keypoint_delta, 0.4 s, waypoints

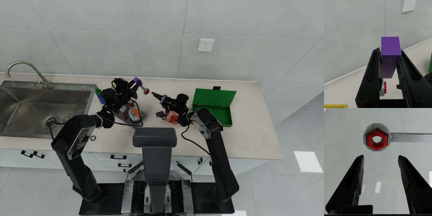R -36 788 574, -83 -3 55, -19 -92 -34, 40. L -117 636 545, 55 -5 83, 83 1 -55, 18. Camera 981, 1 85 52, 100 -1 0

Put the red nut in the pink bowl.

R469505514500498499502506504 L500500500485500510515500490
